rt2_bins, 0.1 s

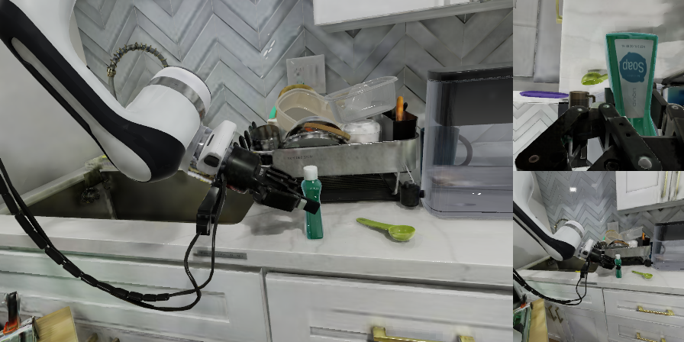R 549 -117 66, 66 -56 -50, 65 76 0, 37. Camera 188 -498 306, 52 79 -32, 81 -58 -11

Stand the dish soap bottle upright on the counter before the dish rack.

0 128 128 126 128 128 128 254
